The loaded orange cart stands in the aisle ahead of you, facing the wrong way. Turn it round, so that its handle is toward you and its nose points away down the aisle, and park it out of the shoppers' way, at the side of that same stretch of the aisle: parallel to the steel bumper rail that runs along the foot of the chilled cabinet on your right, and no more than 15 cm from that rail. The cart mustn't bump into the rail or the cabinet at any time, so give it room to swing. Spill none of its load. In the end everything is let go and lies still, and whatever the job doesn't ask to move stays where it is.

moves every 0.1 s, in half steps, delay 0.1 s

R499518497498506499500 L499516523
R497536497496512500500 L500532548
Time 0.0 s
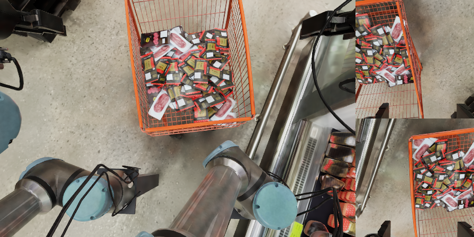C574 R572598325498590544400497502087 L419596331502588547400501502088

R492570492491526501500 L498562594502496501500
R489598489489536500500 L497586633
R486620486487544501500 L494608664502494501500
R485636485484550502500 L493620683503494499500
R485644485484552502500 L493628694504494500500
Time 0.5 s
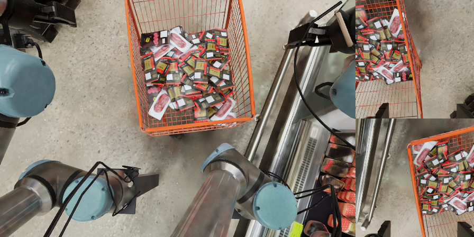C574 R571609324504592540401497515087 L419605346501588547400500501088

R485648483483554504500 L493634699504494500500
R484650482483554504500 L492636700504494500500
R484650482485556505500 L492636700504494502500
R484650482484556506500 L493634703504494502500
R484650482484556506500 L493634703504494502500
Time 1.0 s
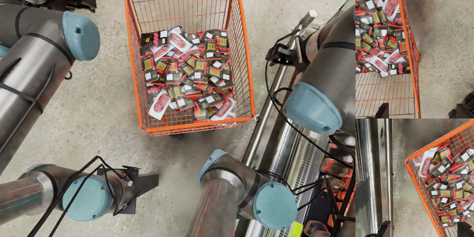C574 R569633321512595529411498545087 L418627379499587549400500497088

R484650482485554509500 L493634703504494500500
R482650482485554509500 L493634703504492500500
R482650482485554509500 L493634703504492500500
R482652482487554510500 L493634703503492499500
R482652482486554512500 L493634705502492501500
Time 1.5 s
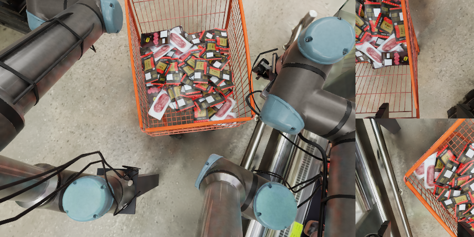C574 R566655319514597517427499568087 L417647409497586551400500494088

R482652482488554512500 L493634705502494501500
R482650482488556512500 L493636705504494502500
R482650482488556512500 L493636705504494502500
R482650482490556513500 L493636703504494500500
R482650482489554515500 L493636703504494500500
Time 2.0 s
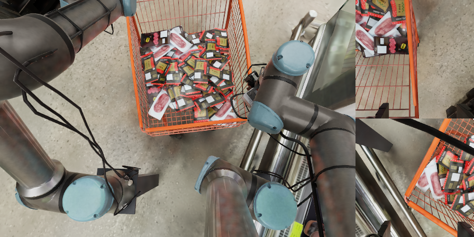C574 R564678316511599507450499586087 L416667440495586552400500491088

R481650483491554516500 L493636703504492500500
R479650483493554517500 L492636702504492502500
R481650483493554517500 L492638700504492502500
R481650483495554517500 L491638698504492502500
R483638484496544514500 L492636674502494501500
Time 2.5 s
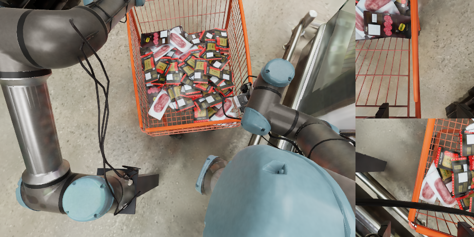C574 R561700314504600501475500597087 L416687471493584553401500487088

R484626487498532510500 L493632653
R488600488498520506500 L494612608
R490576492499510502500 L496594572
R493550495 L496564542
R497530497 L498540521
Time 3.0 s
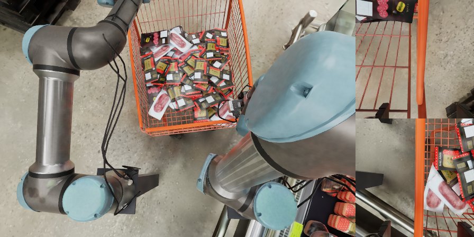C574 R559716312500600500489500599087 L415704489492584553401500485088

R498516499 L498522510
R498508499 L498512506
L499506502
hold
hold
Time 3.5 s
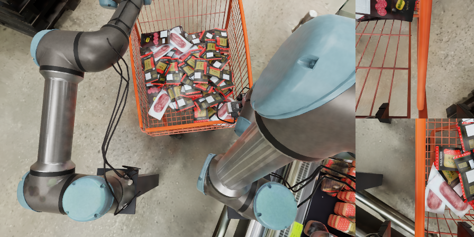C574 R559718312500600500489500599087 L415706491492584553401500485088

hold
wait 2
R503528497 L499528493
R506558496 L498558488
R506584496500500500485 L498584488500498500485
R504598495500500500485 L498602488500498500485
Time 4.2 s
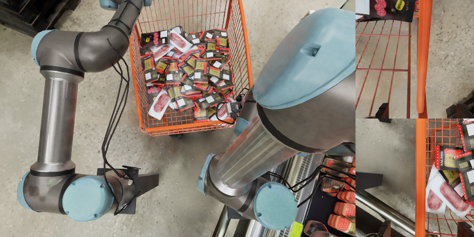C574 R559723312500600500489500599087 L415710490492584553401500485088

R503590497500500500460 L499594493500498500460
R502580496500500500460 L500582496500500500460
R501554503502500501460 L499556497500500500460
R501534507502500501460 L496532498502500501460
R501518509502500501468 L494518500502500501462
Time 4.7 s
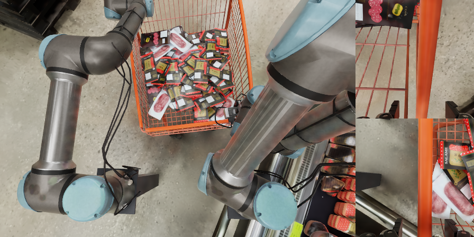C574 R559734311500600500489500599053 L414722489491584553401500484057

R500510511500500500480 L492508499502500501476
R501504513500498500490 L486506496500500500483
R501502513500498500494 L484504496500498500490
R502502516 L478502491
R503500519500496500500 L470502488500496500500
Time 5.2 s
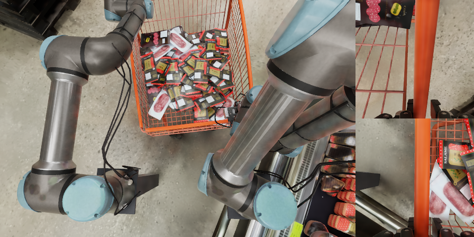C574 R559735312500600500488500599027 L413723489491584554401500484026

R504500526502494501500 L459500485500494500500
R507498531502492501500 L449500481500492500500
R507498535502490501500 L440498477500490500500
R507498540502488501500 L433498474500488500500
R509498547502486501500 L424496468500486500500
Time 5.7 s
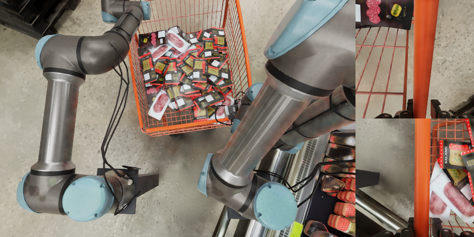C574 R560736315500600499485501599027 L408724487490584553402500482026

R508498553502486501500 L415496465499484502500
R508498558502484501500 L407496459499484502500
R508498564500482500500 L400496454499482502500
R508496568500482500500 L396496448500480500500
R507496572500480500500 L391496444500480500500
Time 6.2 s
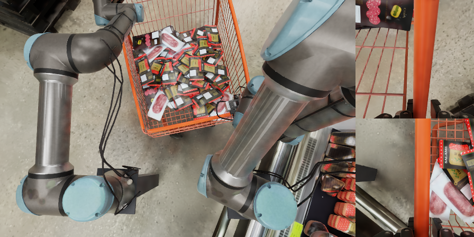C574 R561736322500600499478501598027 L397724481486584552403500474026

R506496574503480499500 L389496439500478500500
R505496576503480499500 L388496436500478500500
R505496576503480499500 L390496432502478501500
R503498577502478501500 L390496431502478501500
R501498576500478500500 L392496427502478501500
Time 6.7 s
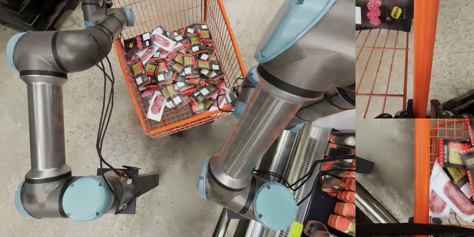C574 R561736333500600500468500595027 L381724472481584550407500464026

R499500575500478500500 L394496426500478500500
R496500576500478500500 L396496422499478502500
R496498576502478501500 L397496420499478502500
R494498578502480501500 L400496417499478502500
R492498577502480501500 L401496415500478500500
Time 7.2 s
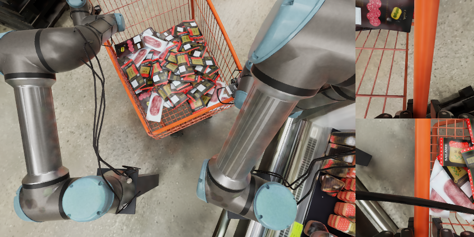C574 R561736344500600499457501590027 L364724460475584548412500453026

R489498578502480501500 L402496414500478500500
R487498577500478500500 L404496413500478500500
R486498576500478500500 L408496410500480500500
R486498576500478500500 L408496408500480500500
R484498576500478500500 L411496407502480501500
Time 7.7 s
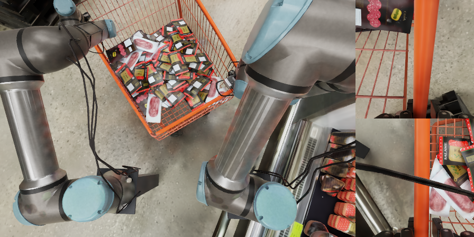C574 R560736355500600499447501585027 L351724447470584545417500444026

R482498575502478501500 L414496406502478501500
R477498575502478501500 L414496404501478503500
R476500574502478501500 L418496401499478502500
R474500574502480501500 L419496399499478502500
R472498573500480500500 L421496398500478500500
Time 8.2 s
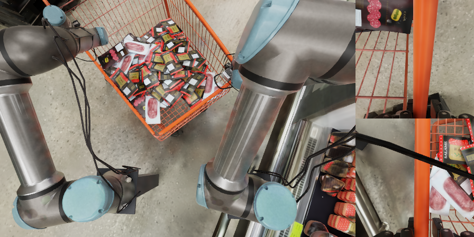C574 R557736365500600500439500579027 L340724435465584542423500436026

R470498572500480500500 L424496397500478500500
R468498571500478500500 L426496396500478500500
R466498572500478500500 L427496394500478500500
R464498572502478501500 L430496393500478500500
R463498569502480501500 L433496396500480500500
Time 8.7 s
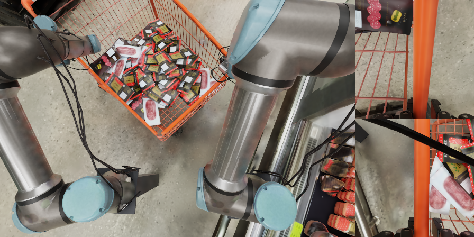C574 R553736375500600499431501572027 L329724420461584538431500428026

R462498564502480501500 L436496398499480502500
R466498555500482500500 L446496410499482502500
R469498548500484500500 L453496420499484502500
R476498538500488500500 L465496438500488500500
R481500529500492500500 L474496454500492500500
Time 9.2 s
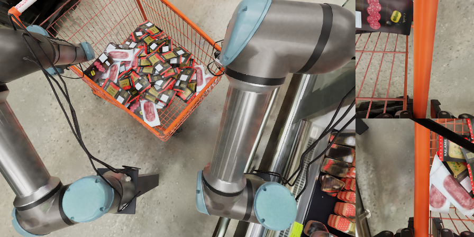C574 R548736384500600500424500565027 L320724406457584533438500422026

R488500519500494500534 L484496472500494500534
R494500510500498500534 L492496484502496501534
R498500506502498501534 L495496491502498501534
R498498504501500503534 L498496495502500501534
R499500502501500503521 L500496500500500500525
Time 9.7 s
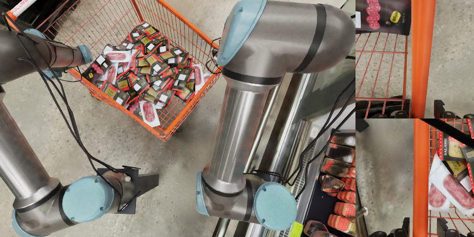C574 R546736386500600500422501563047 L318724401456584532440500420042

R500500500499500502507 L500496500500500500511
hold
hold
hold
hold
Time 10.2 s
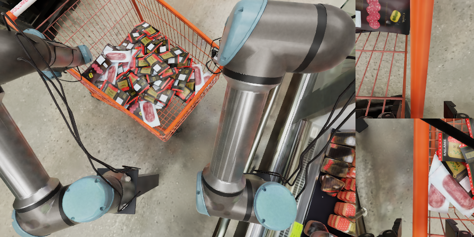C574 R546736386500600500422500563061 L317723401456584532441500420060

hold
hold
hold
R498474499501500498526 L499500502499500497529
R496448498501500498526 L498502504496500494529
R475404481500490500526 L495502507492500488529
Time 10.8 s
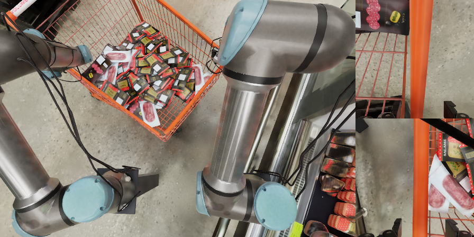C574 R546735386500600499422500563061 L318723401457584532440500420060

R453368463500480500526 L492502508489500485529
R414370432500460500514 L489500511486500481519
R381382405500442500500 L489500511485500479506
R354414383499428502500 L489500511483500478500
R338444368499420502500 L489500511482500475500
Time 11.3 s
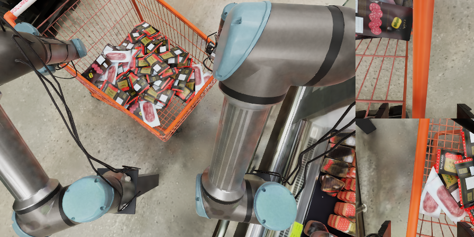C574 R535717378500600500412500548087 L317724403465590526440500420088

R329464359497416501500 L489502511482500475500
R324478355497414501500 L489504511482500475500
R320484354498412499500 L489506511482500475500
R320488354498412499500 L489506511482500475500
R319488353498412499500 L487506510482500475500
